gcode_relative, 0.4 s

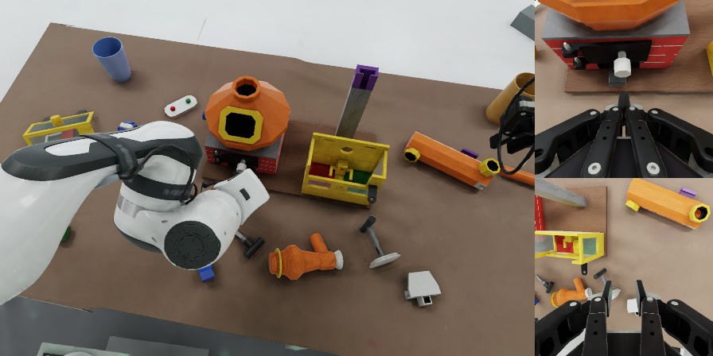R 510 -322 300, 8 25 -96, 2 -97 -25, 31. L 460 127 65, 63 2 -77, -1 -100 -4, 2. Camera 140 4 763, 45 8 -89, 19 -98 1

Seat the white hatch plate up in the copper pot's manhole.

T1 G91 G1 X0.0 Y0.0 Z0.0 A0.0 B0.0 C0.0 S31.1
T2 G91 G1 X-0.2 Y-0.1 Z0.3 A0.1 B-0.4 C0.2 S2.3
